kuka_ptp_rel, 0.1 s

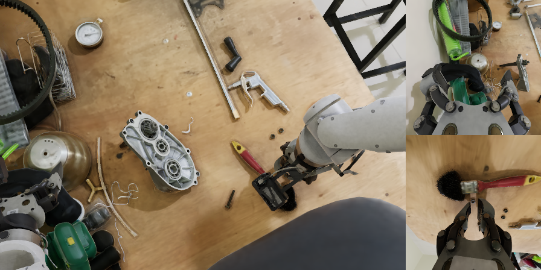R joints -7 -29 -26 -111 -49 -32 40, 282 -217 20, -3 20 -98, 98 17 0, 14. L joints 89 -85 -94 -127 78 -8 -64, 457 242 216, 81 -12 -57, -16 -99 -1, 121. Camera 194 28 1017, 23 -11 -97, -44 -90 0

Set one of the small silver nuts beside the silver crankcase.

R: PTP_REL {A1 -0.18, A2 -0.13, A3 -0.05, A4 0.27, A5 -0.20, A6 0.03, A7 -0.25}
R: GRIP(12.6)
